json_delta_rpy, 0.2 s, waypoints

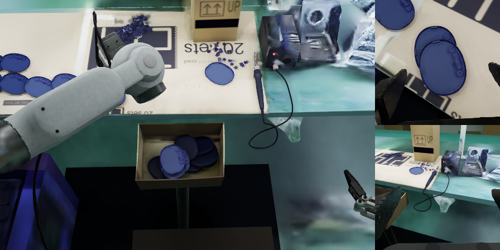R 422 -327 199, 94 26 -23, 27 -96 0, 100. L 717 184 40, 44 31 -84, 58 -82 0, 90. Camera 110 10 845, 53 -1 -85, -2 -100 0

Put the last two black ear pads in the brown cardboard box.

{"left": {"position": {"x": 17.7, "y": 21.8, "z": -6.9}, "rotation": {"roll": 0.0, "pitch": 0.0, "yaw": 3.6}}}
